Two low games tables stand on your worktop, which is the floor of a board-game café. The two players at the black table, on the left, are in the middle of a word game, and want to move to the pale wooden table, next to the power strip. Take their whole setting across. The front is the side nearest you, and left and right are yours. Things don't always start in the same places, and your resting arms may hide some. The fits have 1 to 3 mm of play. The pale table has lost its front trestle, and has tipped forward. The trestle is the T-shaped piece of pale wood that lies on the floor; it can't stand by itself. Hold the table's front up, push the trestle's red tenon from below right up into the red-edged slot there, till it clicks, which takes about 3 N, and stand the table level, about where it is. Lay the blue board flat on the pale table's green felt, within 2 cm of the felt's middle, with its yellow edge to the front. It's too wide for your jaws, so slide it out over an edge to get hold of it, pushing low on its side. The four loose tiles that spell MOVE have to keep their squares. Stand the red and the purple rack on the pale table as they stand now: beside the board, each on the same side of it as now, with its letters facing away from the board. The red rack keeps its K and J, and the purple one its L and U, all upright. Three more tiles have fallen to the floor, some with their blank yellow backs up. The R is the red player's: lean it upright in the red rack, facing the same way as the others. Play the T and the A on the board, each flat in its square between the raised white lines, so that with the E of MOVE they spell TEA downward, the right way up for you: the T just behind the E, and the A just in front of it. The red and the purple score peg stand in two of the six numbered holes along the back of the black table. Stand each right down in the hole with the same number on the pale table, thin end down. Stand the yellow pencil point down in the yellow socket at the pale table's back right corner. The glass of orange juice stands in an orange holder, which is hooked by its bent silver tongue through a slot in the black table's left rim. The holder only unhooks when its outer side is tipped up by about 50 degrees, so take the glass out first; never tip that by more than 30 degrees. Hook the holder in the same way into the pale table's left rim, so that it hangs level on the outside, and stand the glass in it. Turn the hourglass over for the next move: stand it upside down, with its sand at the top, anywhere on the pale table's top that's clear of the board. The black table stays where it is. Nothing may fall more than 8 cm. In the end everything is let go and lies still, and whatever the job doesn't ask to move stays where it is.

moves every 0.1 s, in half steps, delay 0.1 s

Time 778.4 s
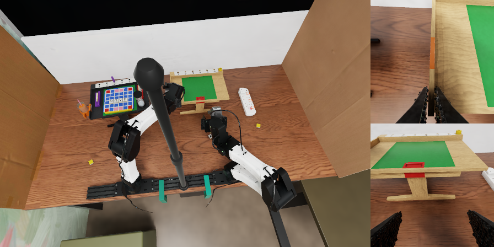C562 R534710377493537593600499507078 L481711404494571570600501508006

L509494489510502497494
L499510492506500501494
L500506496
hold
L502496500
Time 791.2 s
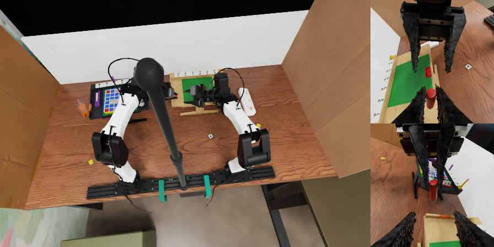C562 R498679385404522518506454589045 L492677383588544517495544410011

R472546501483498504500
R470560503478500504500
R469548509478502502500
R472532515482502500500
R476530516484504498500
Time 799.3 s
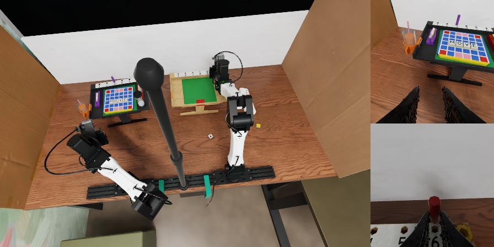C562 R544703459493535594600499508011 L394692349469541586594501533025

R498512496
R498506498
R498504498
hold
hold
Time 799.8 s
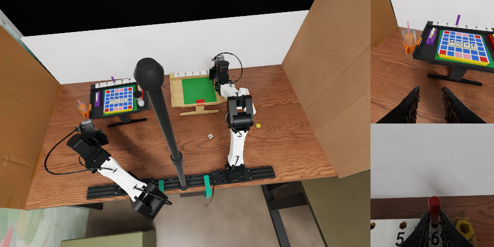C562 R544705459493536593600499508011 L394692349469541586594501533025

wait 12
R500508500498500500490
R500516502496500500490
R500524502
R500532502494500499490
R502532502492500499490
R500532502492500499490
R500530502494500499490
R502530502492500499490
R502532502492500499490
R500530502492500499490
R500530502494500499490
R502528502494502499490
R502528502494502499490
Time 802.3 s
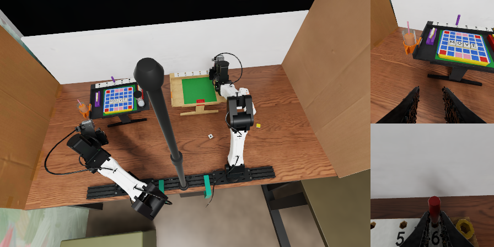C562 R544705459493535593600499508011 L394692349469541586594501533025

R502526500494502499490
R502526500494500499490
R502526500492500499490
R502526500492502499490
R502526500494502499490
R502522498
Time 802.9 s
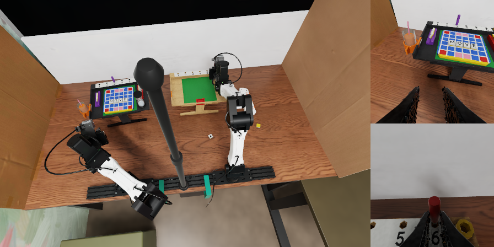C562 R544705459493535593600499508011 L394692349469541586594501533025

R500524496492500499490
R500524496492500499490
R502524496494500499490
R502522498
R502524496492502499490
R501494494498502500490
R501460492506500501490
R501474492504500500490
R501490494500500500490
R501490494
R501488494
R503488494
R503488494
R501488494
R501488494
R501488494
R503488494
R503488494
R501488494
R503488494
R503488494
R503488494
R502492496
R504498496
R504496496
R504498496
R504500496
R504498496
R504500496
R504498496
R504498496
R502498496
R500498496
R500498496
hold
R500498496
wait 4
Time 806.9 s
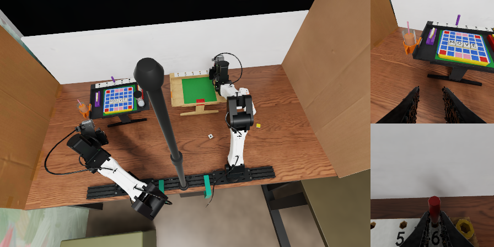C562 R544705459493535593600499508011 L394692349470541586594501533025

hold
hold
hold
hold
hold
hold
hold
hold
hold
R500500498
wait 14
R500510500496500500490
R500518500
R498524502494500499490
R500532502494500499490
R500530504494500499490
R500530502494500499490
R500530502494500499490
R500530502494500499490
R500530502494500499490
R500530502494500499490
R500532502494500499490
R500530502494500499490
R500532502494500499490
R500530502494500499490
R500532502494500499490
R500530502494500499490
R500532502494500499490
R500500500500500500490
R498470496504500500490
R498484498
R500498502500500500490
R499480508506502501490
R499474510508502501490
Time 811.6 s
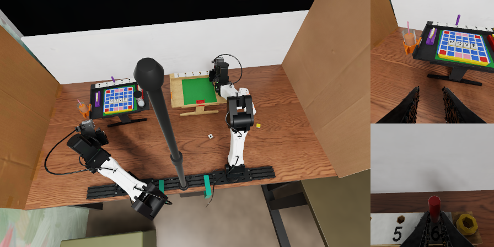C562 R544708457493539592600499508011 L394692349470541586594501533025

R499474510508502501490
R499474510508500501490
R499474510508502501490
R499474510508500501490
R499474510508500501490
R499476510506502501490
R499476508506502501490
R501476508506502501490
R503476508506502501490
R501478508506502501490
R501478506
R502480504
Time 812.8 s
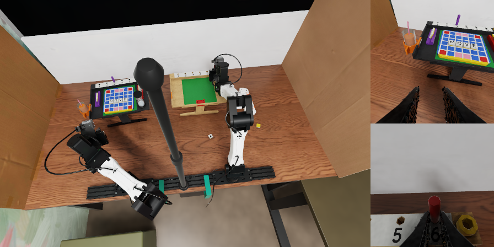C562 R544708458492539592600499508011 L394692349470541586594501533025

R502480502
R502480502
R502482502
R502482502
R502486502
R500486500
R500488500
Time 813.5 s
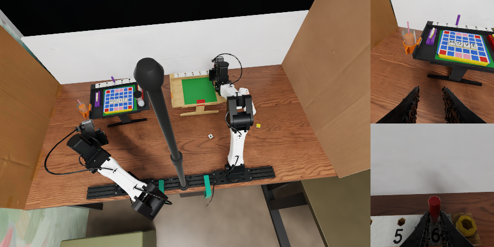C562 R544707458492538592600500508011 L394692349470541586594501533025

R502490500
R502490500
R502490500
R502490500
R502490500
R500492500
R500492500
R502492500
R502492500
R500492500
R500494498
R502494498
R502496498
R502496498
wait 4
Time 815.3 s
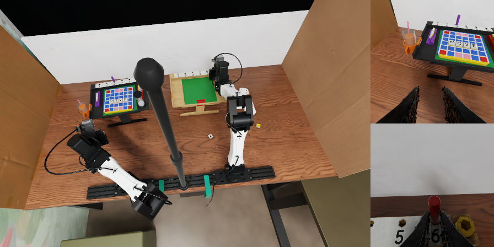C562 R544706458492537593600500508011 L394692349470541586594501533025

R500506498
R496512498
R496514498
R496512500
R498510504
R497506506
R497506506
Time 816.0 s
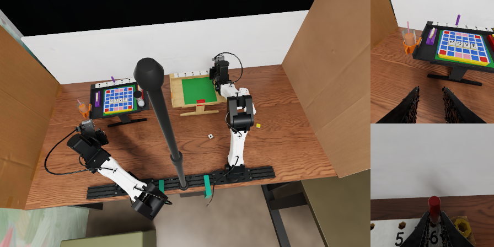C562 R545704459494536593600499507011 L394692349470541586594501533025

R496512504
R496518502
R496520502
R496520502
R498520502
R498520502
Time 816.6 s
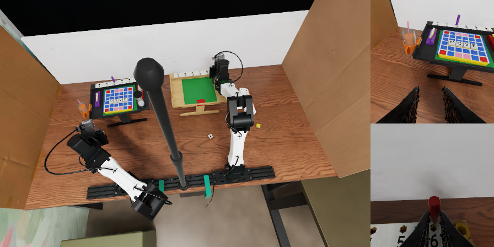C562 R545703459493535593600499507011 L394692349470541586594501533025

R496518502
R498518502
R498518502
R500518502
R498516502
R498510500
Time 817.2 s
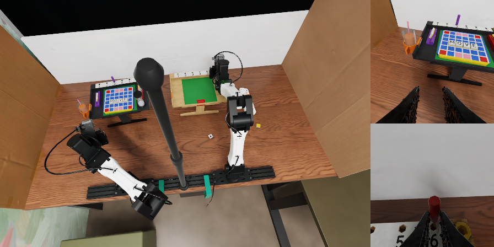C562 R545704459494536593600499507011 L394692349470541586594501533025

R498504500
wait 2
R498500498
R497502494
R497502494
R499502494
R499502494
R499502494
R499502494
R498502496
R498502496
R498502496
R498502496
R498502496
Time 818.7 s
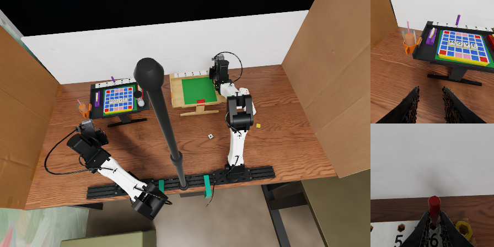C562 R545705459494536593600499507011 L394692349470541586594501533025

R498502496
R500502496
R500502496
hold
hold
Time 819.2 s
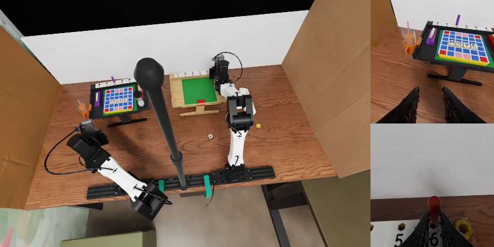C562 R545705459494536593600499507011 L394692349470541586594501533025

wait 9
R500510500
R500518502498500500490
R500526502496500500490
R500534502494500499490
R500534502
R500532502
R500532502
R500534502
R500534502
R500534502
R500532502
R500532502
R500530502
R500530502
R500530502
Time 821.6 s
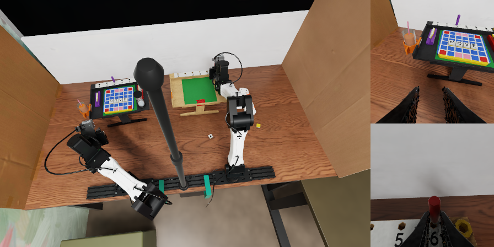C562 R545705459493536593600499507011 L394692349470541586594501533025

R500528502494500499490
R500528500494500499490
R500528500494500499490
R500526500494500499490
R500528498492500499490
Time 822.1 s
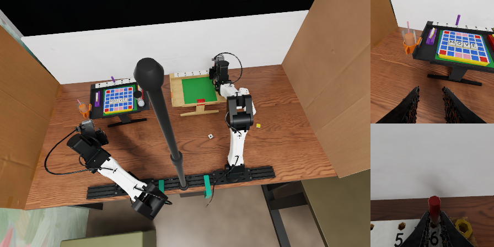C562 R545705459493535593600499507011 L394692349470541586594501533025

R500528498492500499490
R500526498492500499490
R500526498492500499490
R500526500494500499490
R500524500494500499490
R500526498492500499490
R500496496498500500490
R499464492504500500490
R499478494
R500492496500500500490
R500496496
R500494496
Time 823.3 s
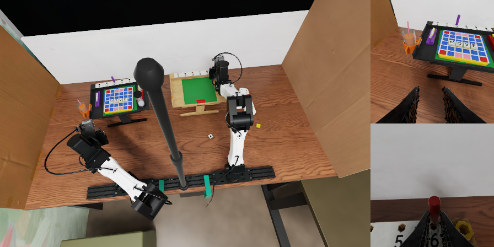C562 R544705459493535593600499507011 L394692349470541586594501533025

R500494496
R500494496
R500494496
R500494496
R500492498
R500492498
R500492498
R500492498
R500492498
R500492498
R500492500
R500492500
R500492500
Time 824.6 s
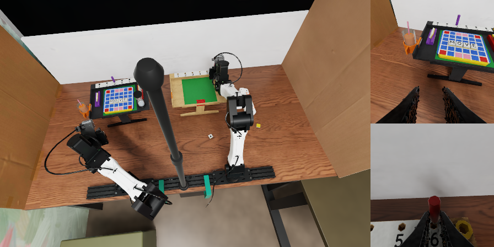C562 R544705459493536593600499507011 L394692349470541586594501533025

R498498498
R496500496
R496502496
R496504498
R497482506
R497476508506500501490
R497476508508500501490
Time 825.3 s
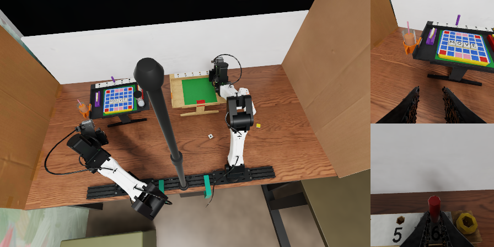C562 R544708457494539592600499507011 L394692349470541586594501533025

R497476508508500501490
R497476508506498501490
R497478508506498501490
R497478508506500501490
R497478508506500501490
R497478508506500501490
R497478508506500501490
R499482506
R499484506
R500486504
R500488504
R500492502
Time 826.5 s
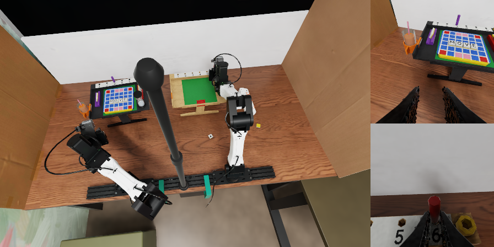C562 R544707458493538592600499507011 L394692349470541586594501533025

R500494502
R500494502
R500494502
hold
hold
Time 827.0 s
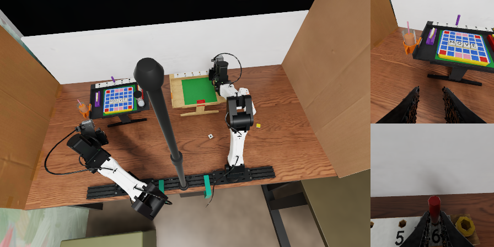C562 R544706458493537593600499508011 L394692349470541586594501533025

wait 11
R498498500
R496494502
R496494502
hold
R500508496
R507514495
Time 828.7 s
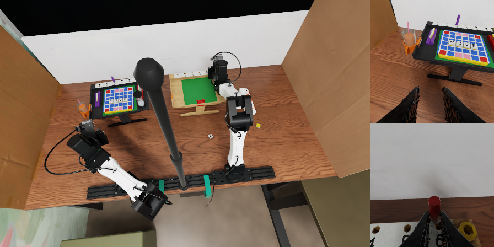C562 R542704459492535593600500508011 L394692349470541586594501533025

R507514495
R507512495
R507512495
R506512497
R504512496
R502510496
R500510496
R500510496
R500508496
R500508496
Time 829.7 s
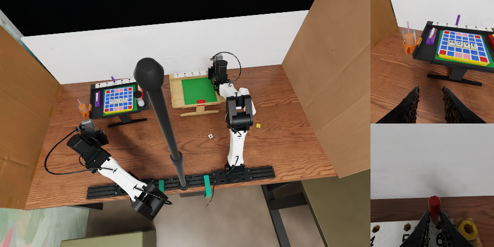C562 R542704459492536593600500508011 L394692349470541586594501533025

R500504498
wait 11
R506502501
R512504499
R512504499
R512504499
R512504499
R512504499
R512504499
R512504501
R510504501
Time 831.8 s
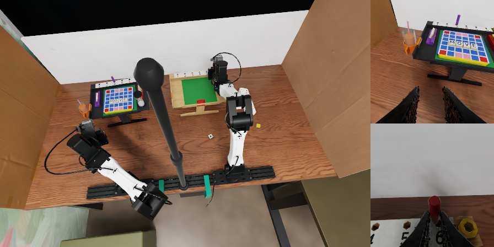C562 R542705458492536593600500509011 L394692349470541586594501533025

R508504501
R508504501
R508504501
R508504501
R508504501
R508504501
R506504501
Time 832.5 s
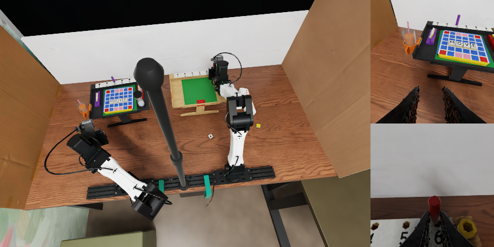C562 R543705458491537593600500509011 L394692349470541586594501533025

hold
R496492504
R496492504
R496492504
R496492504
R496492504
R496492504
R496492504
R498492504
R498494504
R498492504
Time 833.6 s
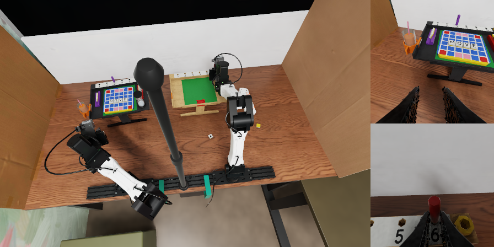C562 R544706458492538592600500508011 L394692349470541586594501533025

R498494504
R498494504
R495490506
R491488505
R491490505
R494494503
R494496503
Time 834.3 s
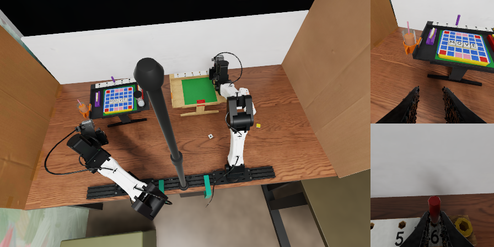C562 R544705458493538592600499507011 L394692349470541586594501533025

R492496503
R492496503
R492496503
R494500501
R494504499
R494506499
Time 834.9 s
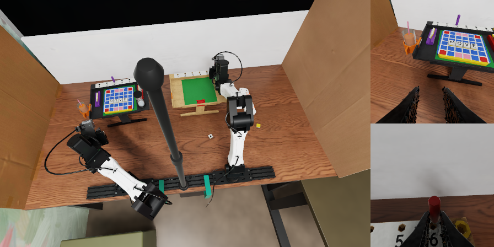C562 R545704459494537593600499507011 L394692349470541586594501533025

R494506499
R494506499
R496504500
R496502500
hold
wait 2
